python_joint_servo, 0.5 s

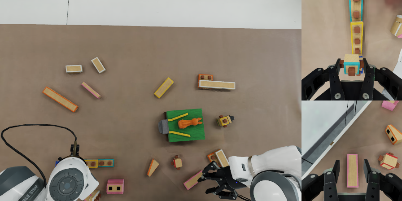R joints 21 -26 -13 -158 38 110 -134, 249 -215 111, -40 58 -71, 83 56 0, 47. L joints -27 -23 -8 -151 14 120 54, 329 275 94, -2 30 -95, -100 4 3, 54. Camera 452 1 864, 15 -2 -99, 0 -100 2
right.servo_j([0.358, -0.449, -0.223, -2.766, 0.655, 1.917, -2.332])
right.gripper.move(0.047)
left.servo_j([-0.472, -0.400, -0.138, -2.640, 0.240, 2.086, 0.947])
left.gripper.move(0.054)

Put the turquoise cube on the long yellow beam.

right.gripper.move(0.046)
left.servo_j([-0.476, -0.445, -0.134, -2.743, 0.216, 2.183, 0.899])
left.gripper.move(0.014)
